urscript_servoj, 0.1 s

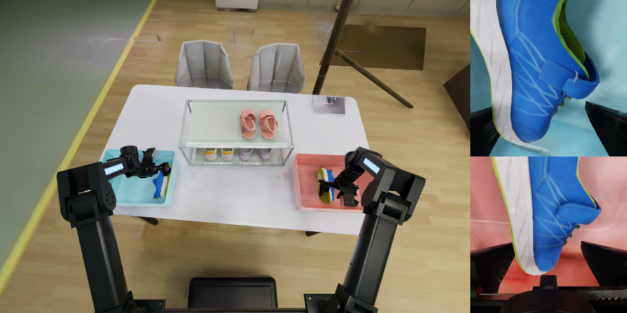R joints -25 158 118 -66 -3 157, 363 -428 38, -30 20 -93, -11 -98 -17, 82. L joints 18 154 102 -22 26 14, 495 332 36, 30 -35 -89, 7 94 -34, 83. Camera 151 -1 859, 45 -1 -89, -2 -100 0
servoj([-0.4364, 2.7629, 2.0624, -1.1456, -0.0579, 2.7472]) # right
rq_move(4) # right
servoj([0.3139, 2.6842, 1.7842, -0.3866, 0.4611, 0.2523]) # left
rq_move(3) # left

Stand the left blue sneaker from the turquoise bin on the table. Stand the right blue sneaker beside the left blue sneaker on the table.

servoj([-0.4345, 2.7637, 2.0618, -1.1417, -0.0582, 2.7491]) # right
rq_move(1) # right
servoj([0.3144, 2.6921, 1.7876, -0.3874, 0.4557, 0.2462]) # left
rq_move(0) # left
